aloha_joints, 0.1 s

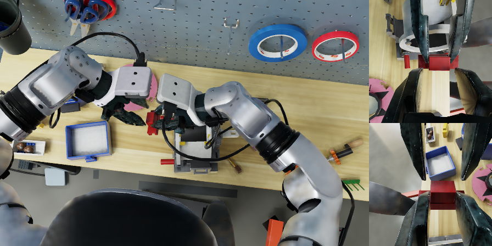R joints -64 -32 53 9 39 37 48, 253 56 185, -16 81 -57, 97 3 -23, 23. L joints -61 59 -49 2 -34 38 -68, 256 82 198, -16 -60 -78, -97 -4 23, 35. Camera 105 -19 811, 23 3 -97, 14 -99 0
[-1.059, 1.022, -0.857, 0.037, -0.587, 0.672, -1.182, 0.42, -1.122, -0.564, 0.922, 0.152, 0.688, 0.652, 0.830, 0.28]

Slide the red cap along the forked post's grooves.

[-1.087, 1.084, -0.837, 0.039, -0.603, 0.668, -1.251, 0.43, -1.122, -0.564, 0.922, 0.152, 0.688, 0.652, 0.830, 0.00]
